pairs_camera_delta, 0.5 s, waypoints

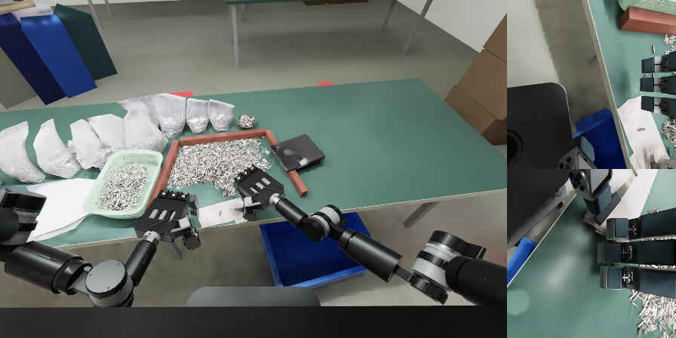R -22 144 904, 5 71 70, 4 70 -71, 8, tips -110 -72 125, -94 -92 117, -63 -100 115, -42 -120 111. L -205 208 776, 7 79 61, -50 -50 71, 105, tips -111 46 142, -152 164 132, -127 186 132, -100 204 124. Base. Camera 808, 0 -63 -77

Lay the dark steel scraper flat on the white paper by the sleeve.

R: position x=-29 y=+9 z=-1 rotation rx=-0.2 ry=+1.7 rz=-1.3 grip=-1 thumb thumb_x=+0 thumb_y=+1 thumb_z=+1 index index_x=+0 index_y=+0 index_z=+0 middle middle_x=+0 middle_y=+0 middle_z=+0 ring ring_x=+0 ring_y=+0 ring_z=+0 | L: position x=+0 y=+0 z=+0 grip=-1 thumb thumb_x=+0 thumb_y=+0 thumb_z=+0 index index_x=+0 index_y=+0 index_z=+0 ring ring_x=+0 ring_y=+0 ring_z=+0 | base forward=+0 left=+0 turn_left=+0.0
